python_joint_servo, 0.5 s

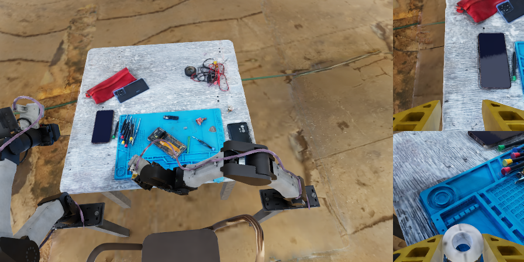R joints 82 130 78 19 21 11, 140 164 50, 46 72 -51, 85 -53 3, 31. L joints 14 50 49 -47 10 10, 254 435 215, 69 0 -72, 0 -100 0, 35. Camera -168 -43 896, 48 -3 -88, -8 -100 -1
right.servo_j([1.427, 2.275, 1.358, 0.336, 0.367, 0.194])
right.gripper.move(0.031)
left.servo_j([0.250, 0.864, 0.855, -0.816, 0.172, 0.182])
left.gripper.move(0.035)

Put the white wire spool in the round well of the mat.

right.servo_j([1.450, 2.328, 1.422, 0.473, 0.380, 0.164])
right.gripper.move(0.025)
